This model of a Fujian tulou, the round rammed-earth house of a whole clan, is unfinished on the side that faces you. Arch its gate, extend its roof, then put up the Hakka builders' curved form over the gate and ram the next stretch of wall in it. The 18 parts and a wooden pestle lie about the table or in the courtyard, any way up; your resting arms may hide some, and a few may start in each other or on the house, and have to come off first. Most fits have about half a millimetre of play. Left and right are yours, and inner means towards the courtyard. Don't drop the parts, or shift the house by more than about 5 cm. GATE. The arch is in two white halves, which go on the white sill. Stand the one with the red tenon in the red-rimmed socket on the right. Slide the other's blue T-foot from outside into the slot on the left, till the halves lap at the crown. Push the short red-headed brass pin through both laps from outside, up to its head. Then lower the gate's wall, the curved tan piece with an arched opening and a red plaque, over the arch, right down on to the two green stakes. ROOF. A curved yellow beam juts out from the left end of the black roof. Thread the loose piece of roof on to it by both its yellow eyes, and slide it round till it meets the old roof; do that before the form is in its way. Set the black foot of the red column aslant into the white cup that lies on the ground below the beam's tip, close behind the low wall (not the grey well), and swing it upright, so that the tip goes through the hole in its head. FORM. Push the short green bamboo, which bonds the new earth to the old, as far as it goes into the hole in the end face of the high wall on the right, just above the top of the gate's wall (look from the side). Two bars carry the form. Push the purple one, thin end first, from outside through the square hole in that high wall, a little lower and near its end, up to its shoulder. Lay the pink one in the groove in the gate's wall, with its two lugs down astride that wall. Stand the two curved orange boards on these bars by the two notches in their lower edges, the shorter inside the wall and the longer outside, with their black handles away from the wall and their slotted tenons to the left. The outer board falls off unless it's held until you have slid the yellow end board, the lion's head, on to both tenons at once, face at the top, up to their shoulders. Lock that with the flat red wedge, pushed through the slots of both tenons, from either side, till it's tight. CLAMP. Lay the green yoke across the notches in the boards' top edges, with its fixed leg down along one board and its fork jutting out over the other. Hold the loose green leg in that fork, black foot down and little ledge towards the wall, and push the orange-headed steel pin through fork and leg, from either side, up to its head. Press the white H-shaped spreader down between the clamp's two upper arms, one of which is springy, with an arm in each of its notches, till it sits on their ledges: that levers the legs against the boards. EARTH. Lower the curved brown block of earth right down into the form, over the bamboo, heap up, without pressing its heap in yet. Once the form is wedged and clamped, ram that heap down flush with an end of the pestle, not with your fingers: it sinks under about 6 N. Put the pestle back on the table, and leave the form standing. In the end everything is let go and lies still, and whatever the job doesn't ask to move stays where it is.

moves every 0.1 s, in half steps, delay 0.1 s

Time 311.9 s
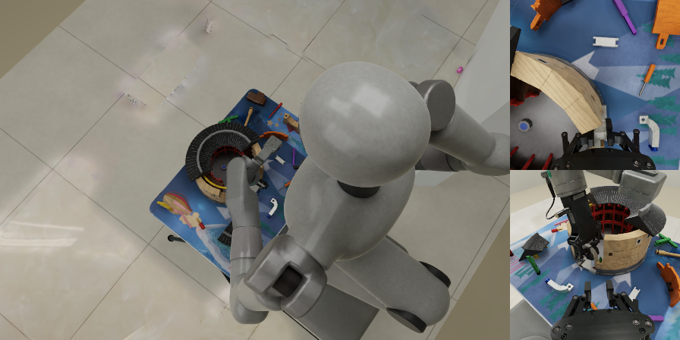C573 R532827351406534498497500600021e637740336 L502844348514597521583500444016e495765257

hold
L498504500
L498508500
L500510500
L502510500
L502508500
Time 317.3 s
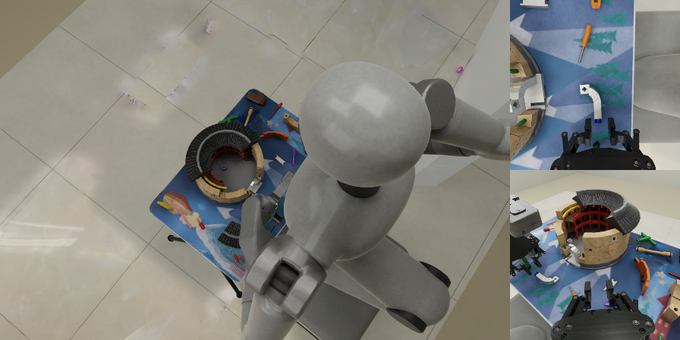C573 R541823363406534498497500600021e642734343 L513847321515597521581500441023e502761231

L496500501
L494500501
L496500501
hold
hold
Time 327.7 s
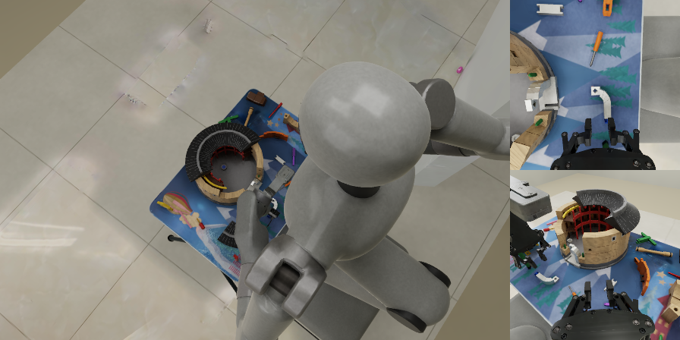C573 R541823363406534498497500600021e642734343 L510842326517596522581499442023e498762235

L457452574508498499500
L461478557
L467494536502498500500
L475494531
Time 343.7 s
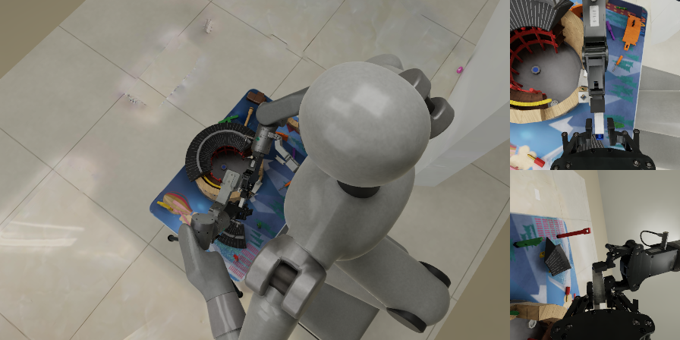C573 R492815328466535413467409477016e579748393 L490817320536581547590482461021e493750216

R531526515516542463490e580480515 L496480464502496500500
R532534509517546457490e575480510 L517514441513478504500
R533536501517546455490 L539554427522462509500
R526532498517548455490 L569582412525450506500
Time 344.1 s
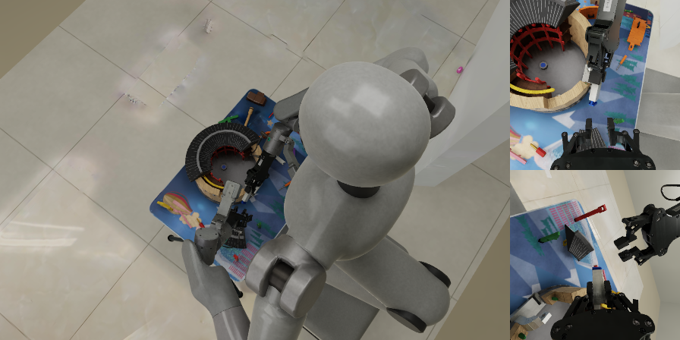C573 R496821333453556431437425482016e593745395 L490818314528578556594489469022e502745209

R522530498517550455490 L571586413530442507500
R518528497517550455490 L573588413525444506500
R515528493517548455490 L568586418523448504500
R511526492517548457490 L554570434517462503500e565502524
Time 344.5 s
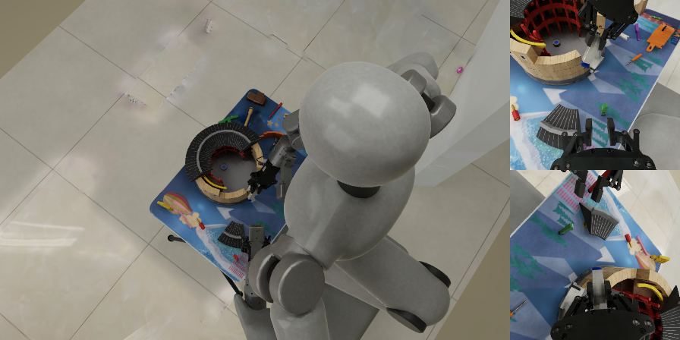C573 R500829335456580459412453502016e597747391 L502834299496563577600499505022e530735201

R509526492517550457490 L550560447512474500500
R511530490517550457490 L526532475506488501500
R509534492517548457490 L511514494
R506536497516546459490
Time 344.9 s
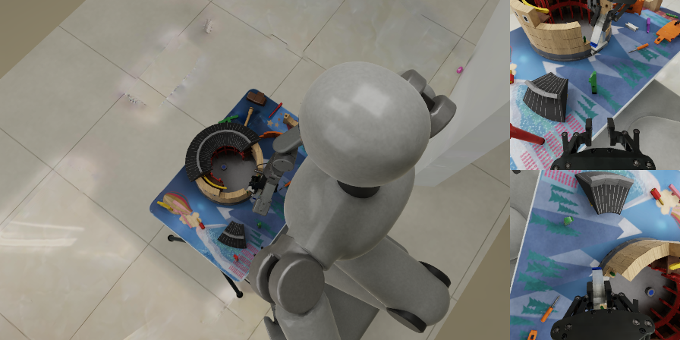C573 R503836335475596485407481532016e588755382 L509843290483557580598500520022e538736205

R502538502516544461490
R491536508514532471490
R478532514509520482490
R486518512505510491490
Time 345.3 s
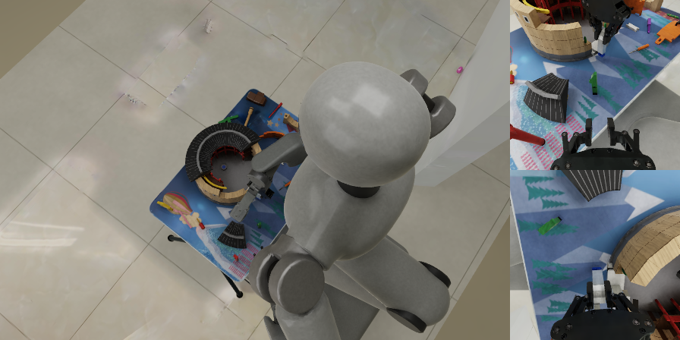C573 R502844336497600499416498555016e574760374 L509843291483557580598500521022e539736205

R495504505
hold
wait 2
R496500499
R496500499
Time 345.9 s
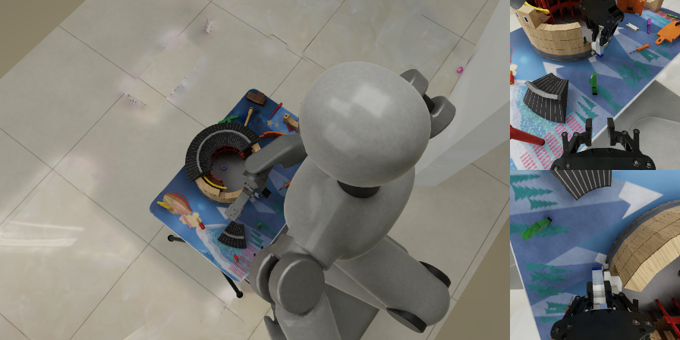C573 R501845337500600501418499557016e570760373 L509843291483557580598500521022e539736205

R492500501
R489502506
R487500508
R489502508
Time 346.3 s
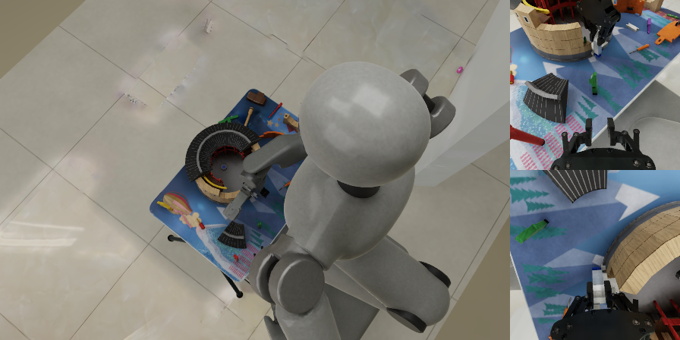C573 R500845338500600500418499557016e569760373 L509843291483557580598500521022e539736205

R489504506
R489504508
R493502505
hold
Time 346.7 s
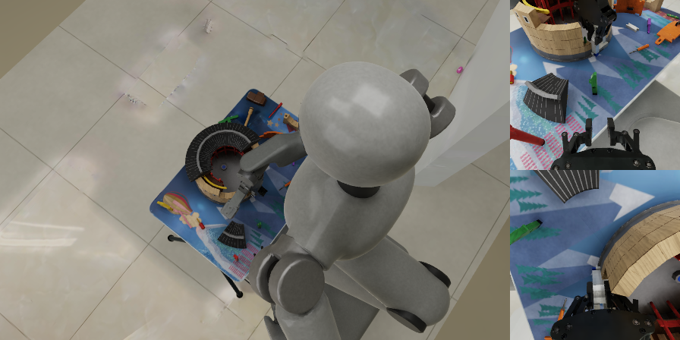C573 R498846339500600500418500557016e568760372 L509843291483557580598500521022e539736205

hold
hold
R494502503502498500508
R490504504
R487504506
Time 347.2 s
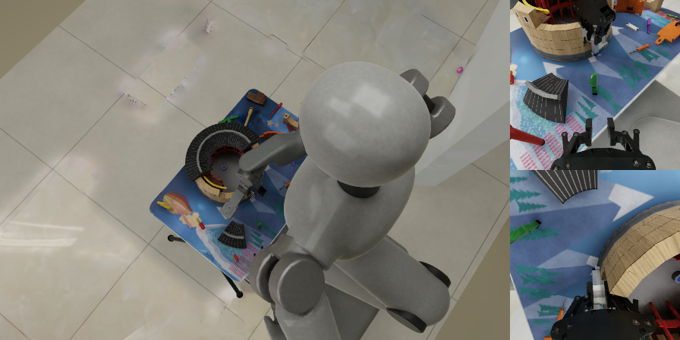C573 R498846339500600500418500557016e568759372 L509843291483557580598500521022e539736205

R487502510
R488502512
R488502512
R495502507
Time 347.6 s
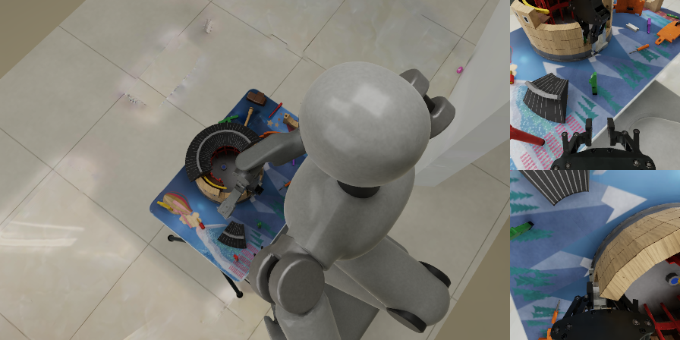C573 R495846340500600501418500557016e566759372 L509843291483557580598500521022e539736205

R497502505
R499502504
R499502504
R499500506
R499500506
R499500504
R499500504
R499500504
R499500504
R499500504
R499500504
R499500504
R498500502500500500514
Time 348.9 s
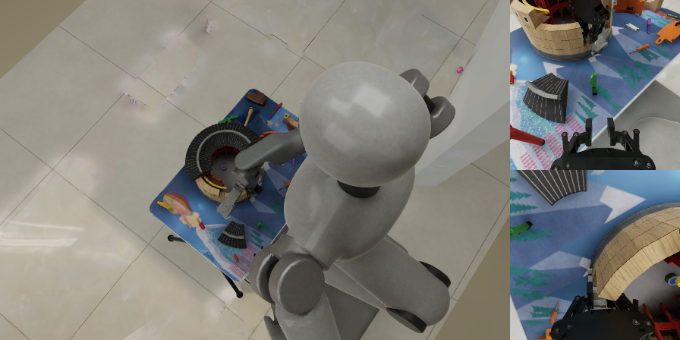C573 R495846341500600501418500557016e565759372 L509843291483557580598500521022e539736205

R498500500500500500505
R502500498498500498507
R503500493
R503500493
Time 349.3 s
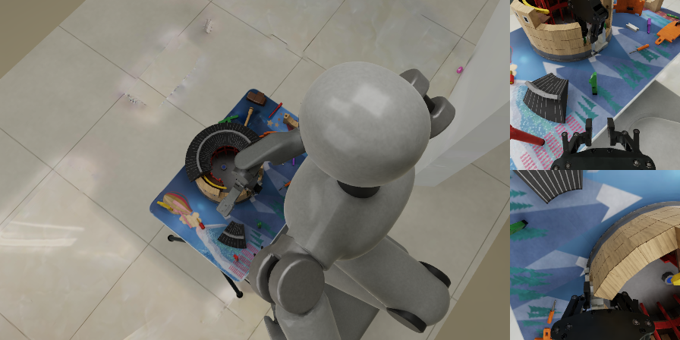C573 R494847342499600502417499556025e565759372 L509843291483557580598500521022e539736205

R505500493
R503500493
R501500494
R501476496 L479474506491496495500
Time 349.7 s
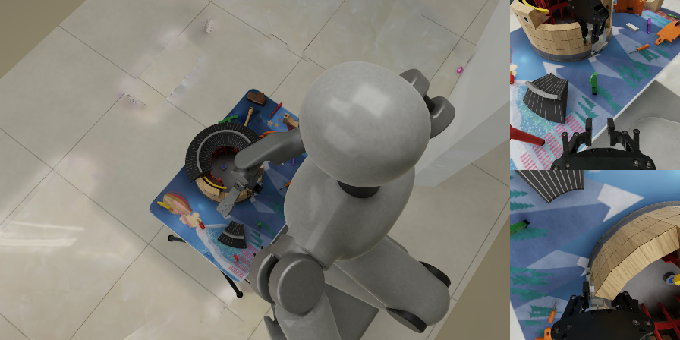C573 R495847341500600501418500557026e565759373 L509843291483557580598500521022e539735204

R504452497 L460446513485492492500
R526436500493502509500 L435422521474488490500
R554432497485504517500 L423418525466486487500
R597460496471508523500 L401428537463484486500
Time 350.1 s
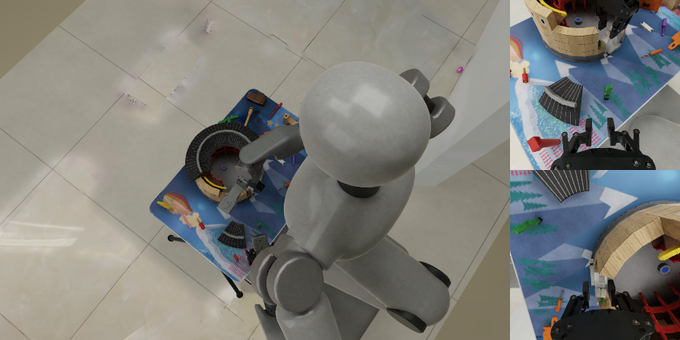C573 R498837341496600497418499558026e572757377 L500834294483571568596496528022e538732202

R617482495462510529500e719476501 L387448541461482484500
R624506528458514529500 L371470552459480484500
R607510561457514531500 L367488554457478485500
R568522592464514526500 L374520559463480486500e373626616
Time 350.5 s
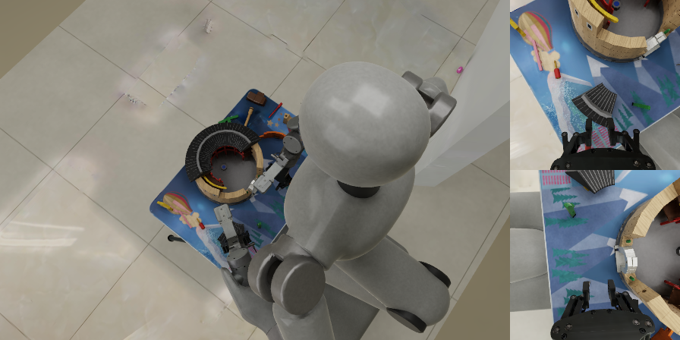C573 R516832343473591470422498563026e607751380 L481828298486591540591495542022e530743208

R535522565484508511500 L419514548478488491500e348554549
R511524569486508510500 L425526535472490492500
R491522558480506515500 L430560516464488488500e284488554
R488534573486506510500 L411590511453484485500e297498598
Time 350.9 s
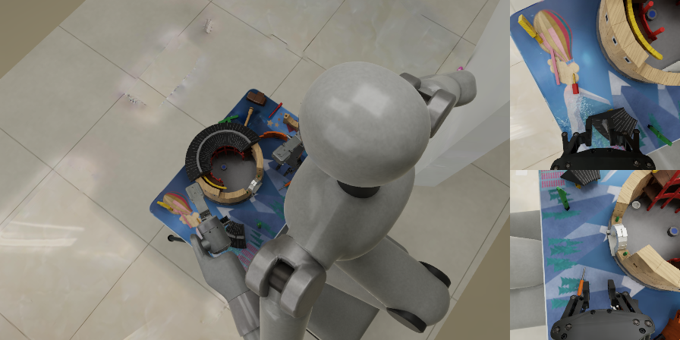C573 R522835356459580456426499567026e619744381 L468831308491596527586494551022e506756222

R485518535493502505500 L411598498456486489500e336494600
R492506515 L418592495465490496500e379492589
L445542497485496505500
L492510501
